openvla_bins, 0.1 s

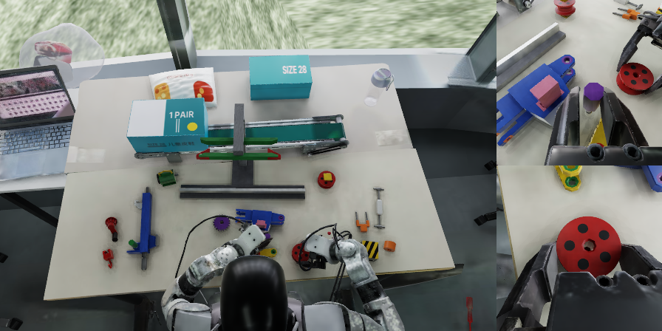R 161 260 1042, -67 21 72, 20 -88 44, 53. L 56 202 997, 71 -23 67, 58 72 -37, 16. Camera 1063, -2 -45 -90

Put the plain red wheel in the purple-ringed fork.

128 128 128 128 128 128 40 128 128 128 128 128 128 0
